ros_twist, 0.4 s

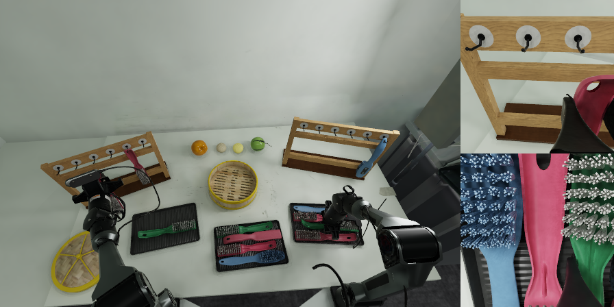R 245 -307 24, 0 -4 -100, -99 12 -1, 29. L 370 514 268, 84 43 -33, 44 -90 -6, 28. Camera -71 74 926, 62 -2 -79, -6 -100 -2

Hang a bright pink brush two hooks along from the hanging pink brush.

right_twist: {linear: {x: 0.000, y: 0.000, z: 0.000}, angular: {x: 0.00, y: 0.00, z: 0.00}}
right_gripper: {position: 0.028}
left_twist: {linear: {x: 0.022, y: 0.014, z: 0.003}, angular: {x: -0.10, y: -0.09, z: -0.17}}
left_gripper: {position: 0.012}
